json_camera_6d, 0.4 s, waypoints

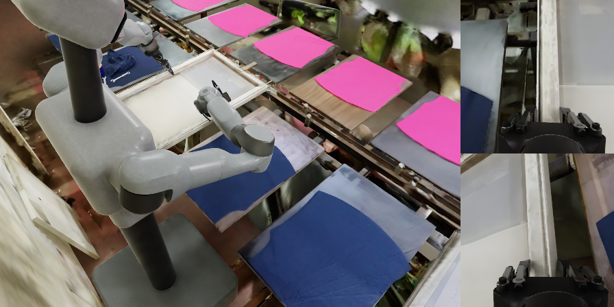R -69 -183 1438, 1 5 100, 52 85 -5, 44. L -331 -454 1671, 34 40 85, 62 59 -52, 37. Camera 997, 1 -66 -75
{"right": {"position": [-0.069, -0.183, 1.438], "rotation": [0.855, -0.519, 0.012, 0.519, 0.854, -0.049], "gripper": 0.044}, "left": {"position": [-0.331, -0.454, 1.671], "rotation": [0.709, -0.704, 0.045, 0.618, 0.590, -0.519], "gripper": 0.037}}

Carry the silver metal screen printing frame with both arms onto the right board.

{"right": {"position": [-0.068, -0.228, 1.392], "rotation": [0.853, -0.522, 0.004, 0.522, 0.852, -0.042], "gripper": 0.000}, "left": {"position": [-0.330, -0.498, 1.624], "rotation": [0.702, -0.711, 0.038, 0.621, 0.585, -0.521], "gripper": 0.000}}
